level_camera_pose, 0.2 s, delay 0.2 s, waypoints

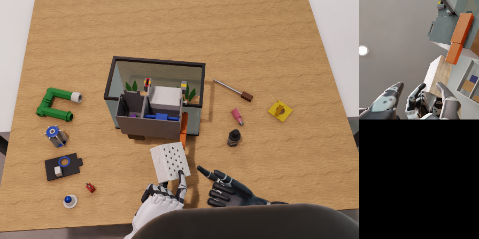R 65 739 245, -62 -75 23, -64 65 41, 47, tips 11 87 175, 12 149 182, -3 97 122, -22 100 124, -41 101 123. L -14 718 228, 13 16 98, 74 -68 1, 33, tips -10 94 175, -10 144 186, 4 98 123, 23 100 124, 41 103 123. Camera 886, 0 89 45, 100 0 0
R516685311438425523436565541047t500500500i500500500m500500500r500500500l500500500 L496679307513516598574432501033t500500500i500500500m500500500r500500500l500500500

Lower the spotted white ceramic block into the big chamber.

R507685311443432545428569512050i500499500 L497679306513515598574433500000
